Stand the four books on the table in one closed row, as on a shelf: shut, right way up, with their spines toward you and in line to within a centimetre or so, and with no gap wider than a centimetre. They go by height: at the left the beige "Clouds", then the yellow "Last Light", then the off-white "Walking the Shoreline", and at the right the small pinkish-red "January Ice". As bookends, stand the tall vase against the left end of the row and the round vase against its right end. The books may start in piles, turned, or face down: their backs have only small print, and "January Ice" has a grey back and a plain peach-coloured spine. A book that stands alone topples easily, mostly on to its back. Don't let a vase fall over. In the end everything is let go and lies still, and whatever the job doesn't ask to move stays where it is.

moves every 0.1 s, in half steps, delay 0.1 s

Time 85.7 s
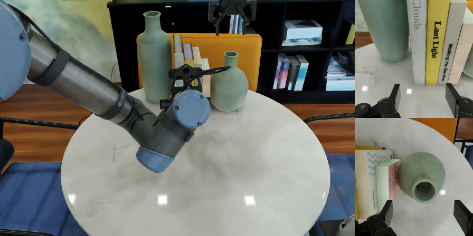C537 R541589477500600500600500505079 L502624438496550586600500505060

hold
hold
hold
hold
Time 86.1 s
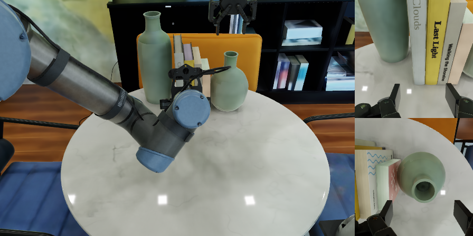C537 R542589477500600500600500505079 L502624438496550586600500505060

hold
hold
hold
hold
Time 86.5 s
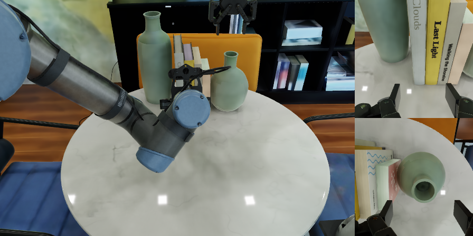C537 R542589477500600500600500505079 L502624438496550586600500505060

hold
hold
hold
hold
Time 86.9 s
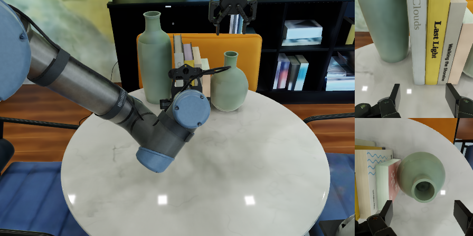C537 R542589477500600500600500505079 L502624438496550586600500505060

done
